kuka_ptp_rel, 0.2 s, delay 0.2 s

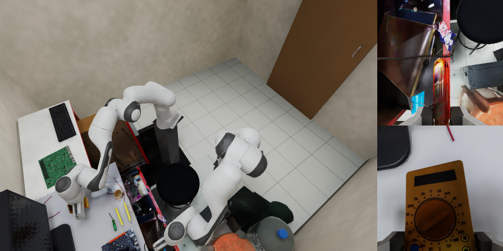R joints 1 53 12 -67 -18 124 91, 779 -205 293, 11 -7 -99, -50 -87 0, 62. L joints 32 30 -31 -121 15 151 147, 592 299 257, 8 -12 -99, -93 34 -12, 16. Camera 624 441 1429, -46 -36 -81, -62 78 0

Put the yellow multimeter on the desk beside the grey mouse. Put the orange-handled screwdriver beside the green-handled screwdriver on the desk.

R: PTP_REL {A1 0.13, A2 0.84, A3 -0.16, A4 0.13, A5 -0.09, A6 0.67, A7 0.15}
R: GRIP(21.6)
L: GRIP(0.0)
